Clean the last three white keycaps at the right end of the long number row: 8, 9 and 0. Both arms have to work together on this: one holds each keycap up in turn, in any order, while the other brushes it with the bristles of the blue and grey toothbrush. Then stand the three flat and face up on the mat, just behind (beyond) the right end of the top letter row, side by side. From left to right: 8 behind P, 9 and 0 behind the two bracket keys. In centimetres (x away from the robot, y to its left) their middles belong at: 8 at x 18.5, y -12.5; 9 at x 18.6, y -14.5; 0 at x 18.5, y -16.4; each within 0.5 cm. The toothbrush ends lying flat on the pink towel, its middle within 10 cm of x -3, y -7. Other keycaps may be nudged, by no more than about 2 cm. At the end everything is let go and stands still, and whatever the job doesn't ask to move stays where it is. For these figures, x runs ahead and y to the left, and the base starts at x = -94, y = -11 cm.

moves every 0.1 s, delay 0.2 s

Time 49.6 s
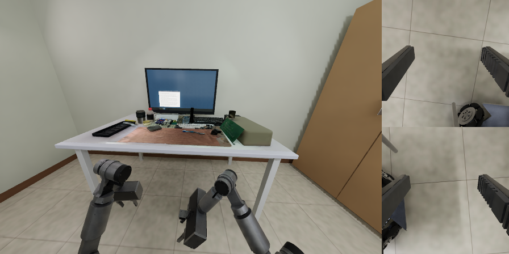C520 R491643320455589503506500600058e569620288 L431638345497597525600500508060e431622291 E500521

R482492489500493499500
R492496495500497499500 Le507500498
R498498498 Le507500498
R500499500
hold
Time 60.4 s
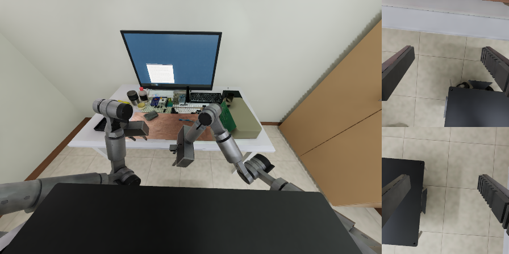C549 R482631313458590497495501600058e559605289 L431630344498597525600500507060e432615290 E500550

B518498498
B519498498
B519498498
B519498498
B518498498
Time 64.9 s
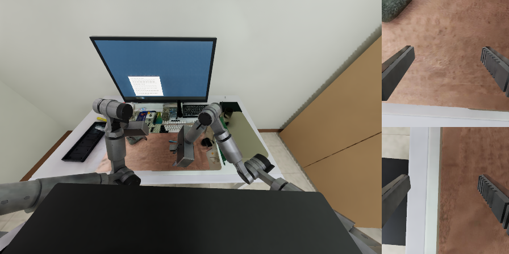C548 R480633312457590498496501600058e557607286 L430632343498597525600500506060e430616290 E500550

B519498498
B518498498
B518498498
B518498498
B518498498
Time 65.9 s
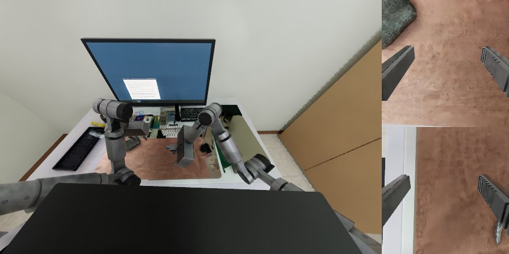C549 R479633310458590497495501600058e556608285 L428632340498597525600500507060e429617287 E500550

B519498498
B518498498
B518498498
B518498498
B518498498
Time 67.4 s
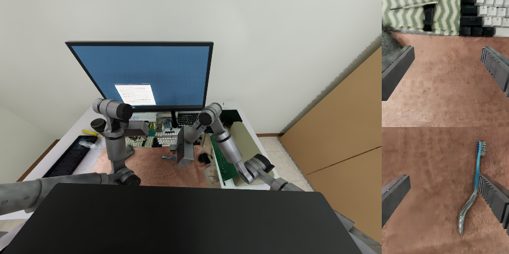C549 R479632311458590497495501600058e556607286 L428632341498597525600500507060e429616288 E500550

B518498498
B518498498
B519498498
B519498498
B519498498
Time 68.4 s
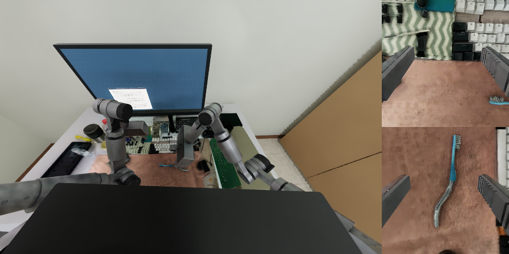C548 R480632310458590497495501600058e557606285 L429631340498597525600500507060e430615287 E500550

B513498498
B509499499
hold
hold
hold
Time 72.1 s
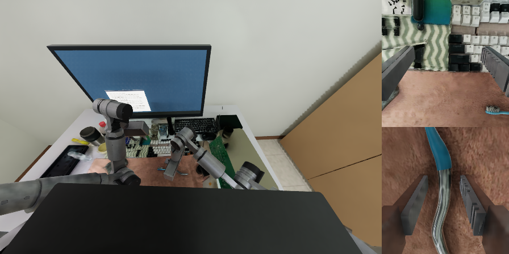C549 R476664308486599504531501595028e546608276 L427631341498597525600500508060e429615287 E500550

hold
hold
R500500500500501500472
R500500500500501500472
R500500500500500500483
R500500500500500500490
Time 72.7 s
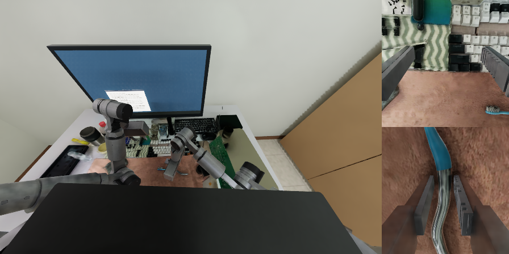C549 R477664308486599504531501595010e546608276 L427631341498597525600500508060e429615287 E500550

R500499500500500501491
R500499500500500500491
R501497500
R500494500
R500487500
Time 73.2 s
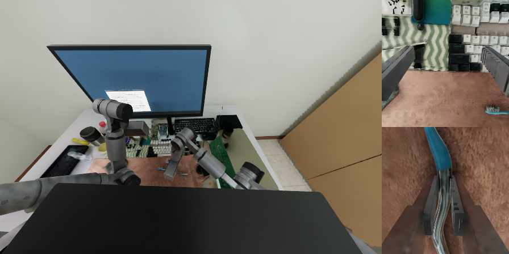C549 R477664308486599504531501595010e546608277 L427631341498597525600500508060e429615287 E500550

R500482500
R500479500499501501491
R500479500
R500482500497506503491 Le507499497
R500484499495511505491 Le508499497
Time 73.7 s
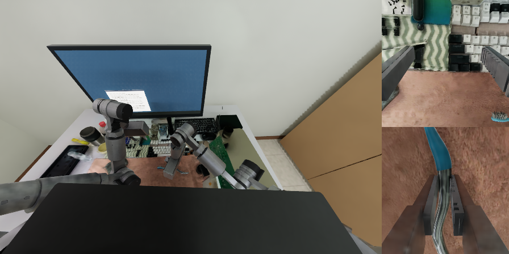C549 R477657307486599503532502595010e546607278 L427631341498597525600500508060e429615287 E500550

R500486498494515506491
R501488498492518507491
R502489497491518508491 L505501502
R502489498492518508491 L511504505
R501490498492519508491 L522509511
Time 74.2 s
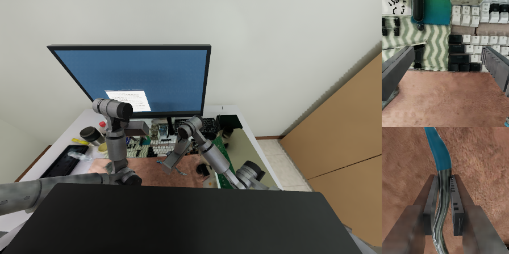C549 R477649307474596496556518581010e547608277 L428631341498597525600500508060e431615286 E500550

R501490497491519508491e508509495 L531512515
R502489497491519507491e508509495 L535514516e520497491
R502489498492518507491 L537514517
R501489498492518508491 L537514518501501500500
R501489498491519508491 L537514518
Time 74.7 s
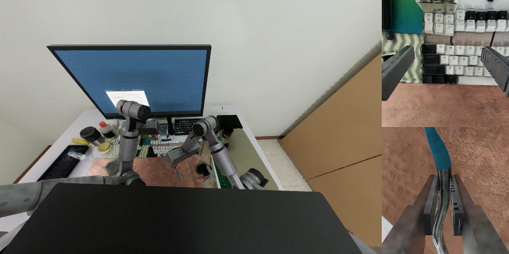C549 R477643305458591494576538552010e550613272 L444638349498597525600500509060e438614284 E500550

R501489498491519508491 L537515518
R502489498492518508491 L537514518e505492506
R502490498492518507491 L533513516e501492509
R501489498492519508491 L531514516
R501489498492519508491 L522515512
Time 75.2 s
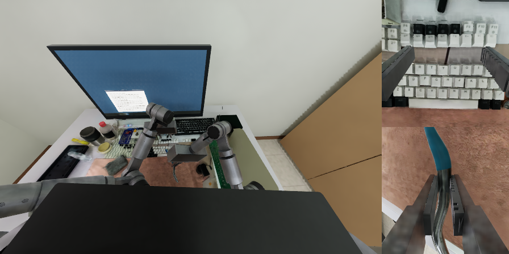C549 R478637304444583497582555516010e550618263 L463647357498597525600500508060e443611284 E500550

R501489498491519508491e502507482 L514516508
R502489498492518507491e502506483 L507517505e491503503
R502490499493516507491 L504516503e489505503
R501493499494512505491 L501511502
R501495499496508503491 L502507502
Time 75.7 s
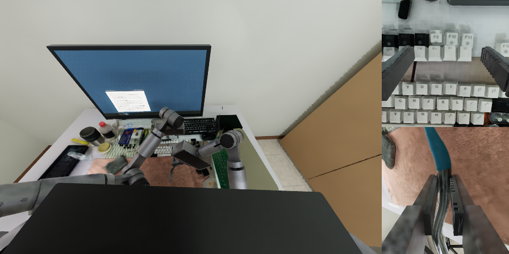C549 R478632304434574507572566480010e549621254 L470656361498597526600500508060e442610286 E500550

R501497500499504502491 L501503501
Re504502501
Re504501503
L501498501
L500498501
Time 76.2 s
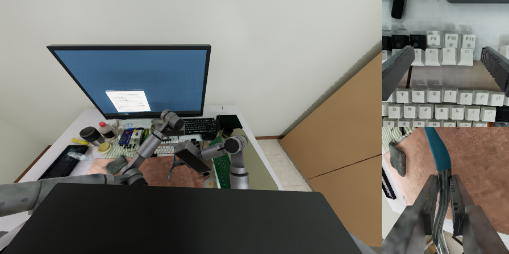C549 R478631303432573509568568473010e549622250 L471658361498597526600500508060e441611286 E500550

hold
hold
L501500501500500500470
L501501500500500500470
L501504500500500500480
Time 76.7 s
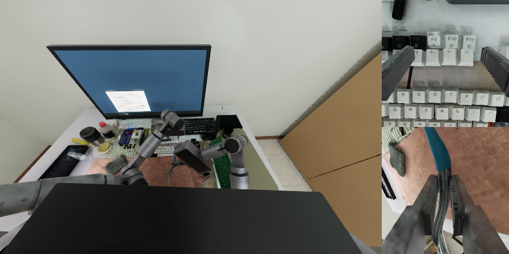C549 R478631303432572509568568473010e549622250 L471658361498597526600500508050e441611286 E500550

L501506501500500500493
L501506500e491502503
L501507500e490503503
L500507501
L500506500
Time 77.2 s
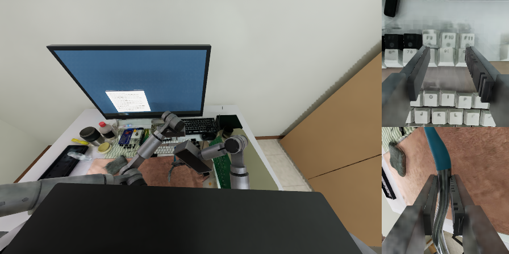C549 R478631303432572509568568473010e549622250 L472661361498597526600500508031e440612286 E500550

L500506500
L500506500
L500504500
L500503499
Le494501502
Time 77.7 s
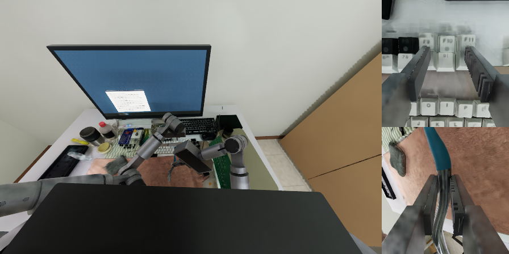C549 R478631303432572509568568473010e549622250 L472662362498596527600500507031e438612286 E500550

Le494500503
L499501498
L500501497
L500501495
L500501492
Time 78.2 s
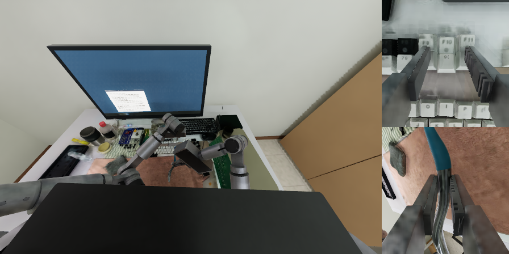C549 R478631303432572509568568473010e549622250 L472662363498596528600500507031e437613286 E500550

L500501490
L501501490
L501502490
L500501492
L500501494
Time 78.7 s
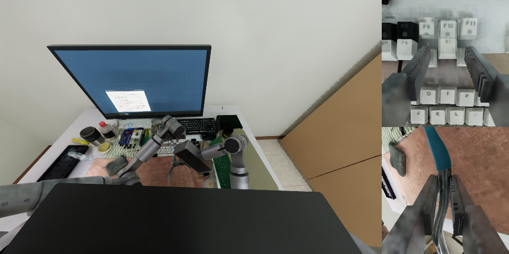C549 R478631303432572509568568473010e549622250 L473662359498596528600500507031e437615284 E500550

L500501495
L500499497e495501502
L500497498e495499504
L501495498498501500500
L504492498496500500500
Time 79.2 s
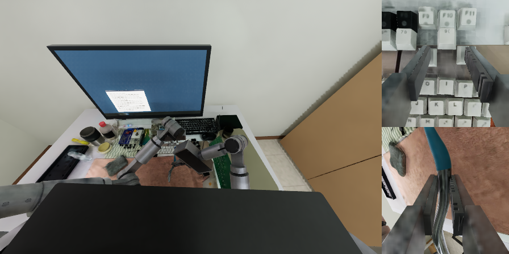C549 R478631303432572509568568473010e549622250 L473662356498596527600500507031e437614285 E500550

L508492498492500499500
L512493498490500499500
L510495498492500499500
L508496499494500499500
L504498500497500500500
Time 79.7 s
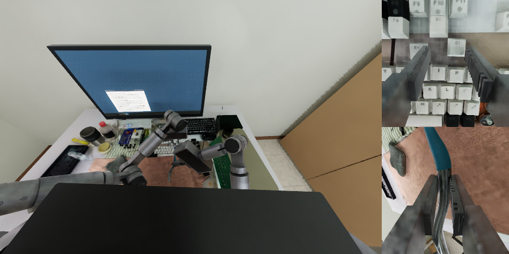C549 R478631303432572509568568473010e549622250 L476660354499599514600500507031e440609289 E500550

L502498500e496498505
Le495500503
hold
hold
hold
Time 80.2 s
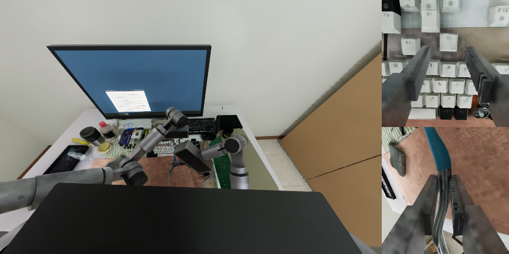C549 R478631303432572509568568473010e549622250 L477660354499599510600501507031e440606292 E500550

L500501501
L500502501
L500504501500502500500
L500507501
L500508501
L501508500500501500500
L501507500e492502502
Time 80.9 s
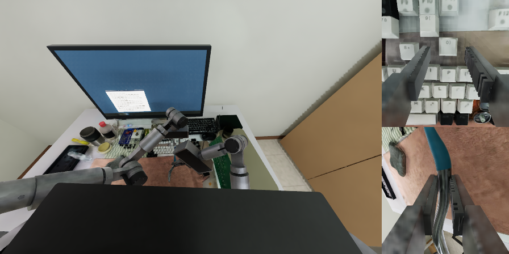C549 R478631303432572509568568473010e549622250 L477662355499599511600500506031e439606292 E500550

L500507500e492502503
L499506500
L500503500
hold
hold
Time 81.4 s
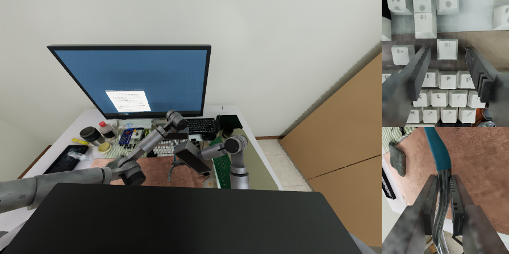C549 R478631303432572509568568473010e549622250 L477665355499599511600501505031e438607293 E500550

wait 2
L500500500500500500477
L500500500500500500477
L500500500500500499486
L501501498500501499493
L500500499500500500493
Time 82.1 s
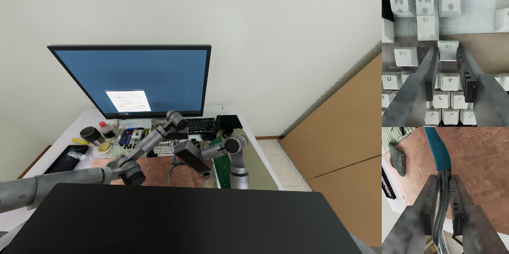C549 R478631303432572509568568473010e549622250 L477665355499599511600501505016e438607293 E500550

L500500499500500500493
L500497500
L500494500
L500487499500500498490
L500481499500500496490
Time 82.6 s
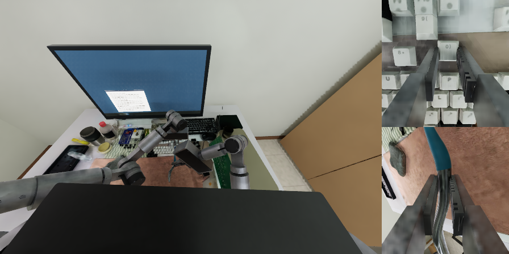C549 R478631303432572509568568473010e549622250 L477664354499599511600500505016e437608292 E500550

R498500503 L500477499500500489490
R497500506e504500511 L499475498501499483490
R495499514e504498518 L499475498501499479490
R494500521 L499475497501499477490
R492499525 L499474497501499476490
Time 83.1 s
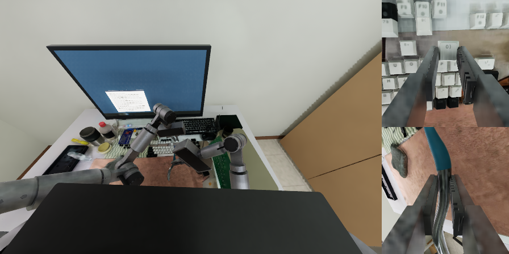C549 R477631307432573509568568473010e550621254 L478651354524596512597476505016e433611290 E500550

R490499528 L499473497501499475490
R490499526 L499474497502499477490
R492499524 L499475497502500478490
R495499517 L500482498501500484490
R497499510e504496513 L500489499500499490490
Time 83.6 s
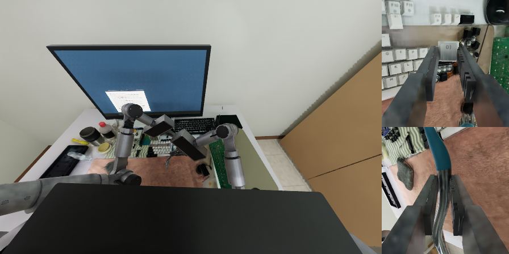C549 R473631320432573509568568473010e550618263 L477637353563577515577436505016e428617285 E500550

R498500504e505499509 L500495499500500495490
R500500502
hold
hold
hold
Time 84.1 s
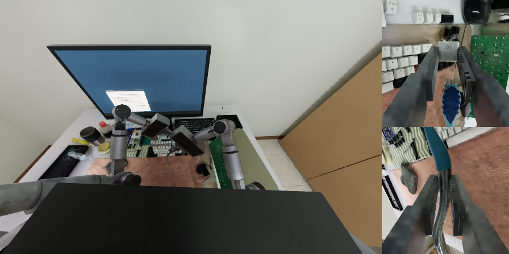C549 R472630323431572510568568473010e551616267 L477634353569571515571430505016e427618284 E500550

R498500504
R496500507
R499501511
R502503515
R504505514
R507508511
R505505509
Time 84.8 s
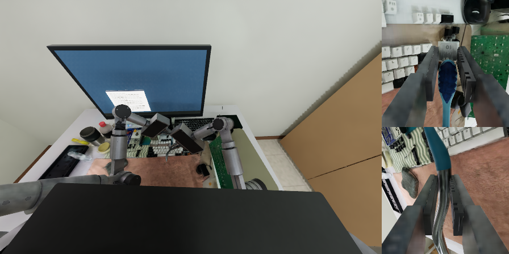C549 R472632328431572509568568474010e551615270 L477634353569571515571430505016e427618284 E500550

R502502509
R500501507
R500501506
R501500499
R502500491
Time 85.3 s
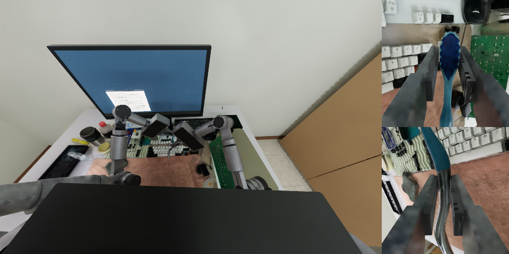C549 R472633332431572509568569475010e553615272 L477634353569571515571430505016e427618283 E500550

R502501488
R502501487
R501501496
R500501506
R499500511
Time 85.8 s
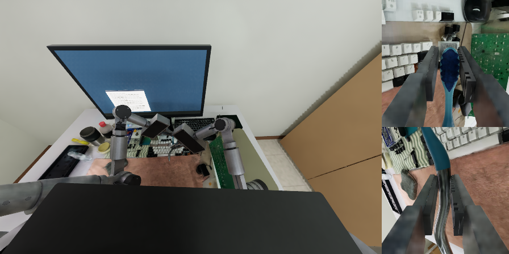C549 R473633328431572510568569474010e553616270 L477635352569571514571430505016e427618283 E500550

R499500513
R500500505
R501501496
R502500490
R502500487e503505494
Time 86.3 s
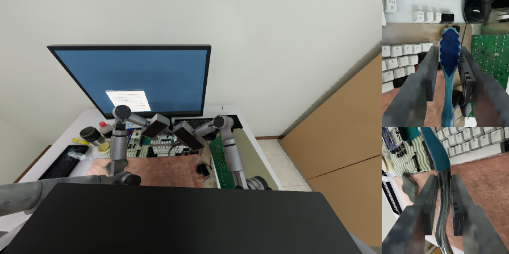C549 R473633332431572510568569474010e553615272 L477635352569571514571429505016e427618283 E500550

R501501494e503502499
R500501502
R499500509
R499500513
R500500508
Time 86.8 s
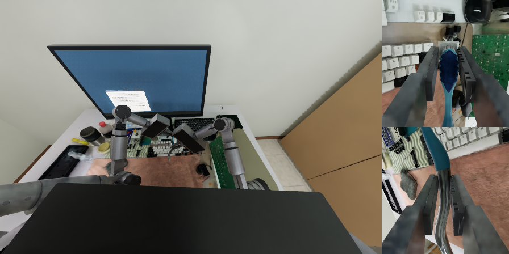C549 R473633329431572509568569475010e553616271 L477635353569571515571430506016e427618283 E500550

R501501501
R502501493
R502500488
R501501491
R501501497
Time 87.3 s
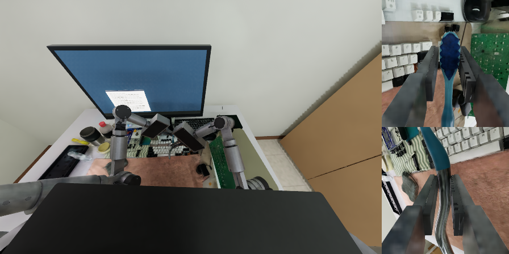C549 R473632329431572510568569474011e554615272 L477635352569571514571430505016e427618283 E500550

R500500506
R499500512
R499500512
R500500510
R501500506
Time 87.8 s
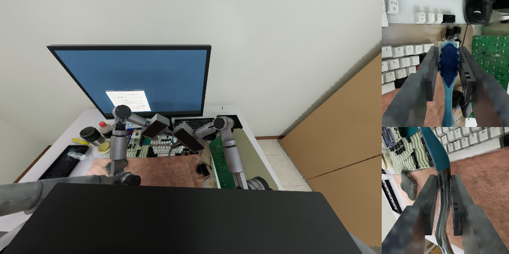C549 R473633332431572509568569474011e554615272 L477635353569571515571430505016e427618283 E500550

R500501502
hold
hold
hold
R501500498
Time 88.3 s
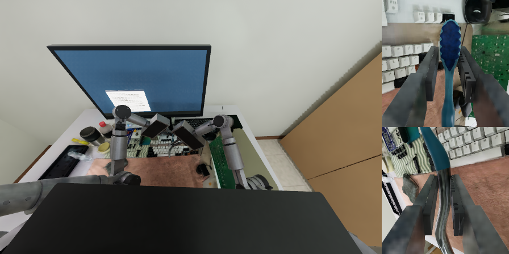C549 R473633333431572510568569474011e554614274 L477635352569571515571430505016e427618283 E500550

R501499496
R500498493
R499498489
R497496486
R495495484
R497495480 L502502500500500503490
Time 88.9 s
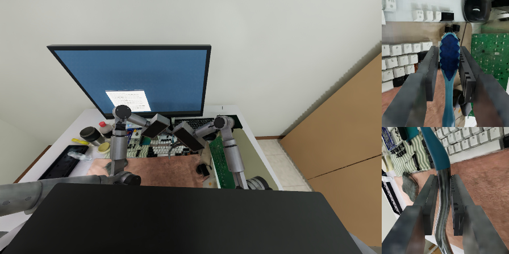C549 R473632330431572510568568473010e553616271 L477635352569571514571430505016e428618284 E500550

R498494476 L504505500499500506490
R504496469 L508510501499500512490
R509498463 L511514502499500518490
R511500463 L513515502499500521490
R511500466 L513516502498500521490
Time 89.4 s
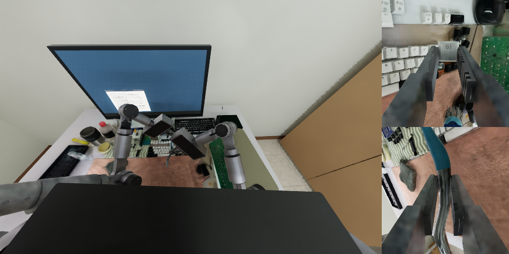C549 R474630315431572510568568473010e552619263 L480639353556582515582443506016e431615286 E500550

R508501475 L513516502498500522490
R505500484 L513516503499500523490
R502499493 L513516503499501522490
R500500498 L513515503499501521490
L510515502499500516490
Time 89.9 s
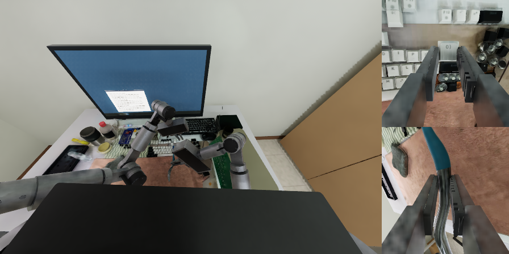C549 R477630304432572510568568473010e553623254 L487649354518598511598482507016e439606292 E500550

L508515502499500512490e510479511
L504516501500500506490e501489508
L501514502
L500512500
L500508499
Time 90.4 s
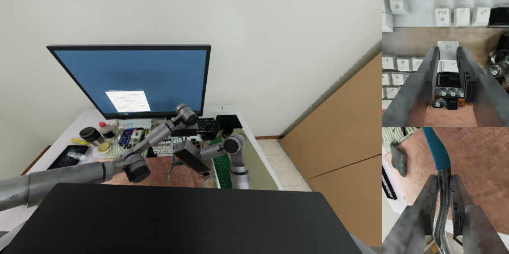C549 R477630304432572510568568473010e553623254 L490657355500599511600499507016e445597296 E500550

L500503500
Le498497504
Le498497504
hold
hold
